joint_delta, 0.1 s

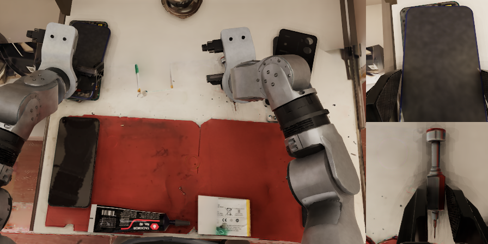R joints -72 -21 30 44 83 70 -40, 381 -77 13, 36 7 -93, 19 -98 0, 17. L joints -54 51 -36 24 -67 45 8, 415 204 18, 68 -10 -72, -16 -99 -1, 77. Camera 97 -1 676, 30 1 -95, 4 -100 0

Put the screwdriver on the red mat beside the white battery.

R504501497494503500492492 L500500500500500500500492
